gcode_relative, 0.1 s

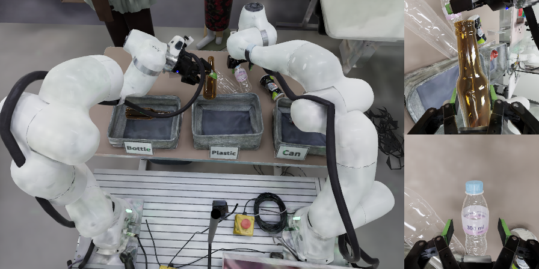R 658 -115 54, -1 0 -100, 29 -96 -1, 81. L 486 29 196, 0 -81 -59, -1 -59 81, 54. Camera -178 29 1046, 44 2 -90, 4 -100 0

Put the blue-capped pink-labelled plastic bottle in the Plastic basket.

T1 G91 G1 X-0.1 Y0.3 Z-6.7 A0.0 B0.0 C0.0 S79.8
T2 G91 G1 X-8.5 Y17.0 Z-4.9 A2.5 B-1.6 C-5.3 S35.2
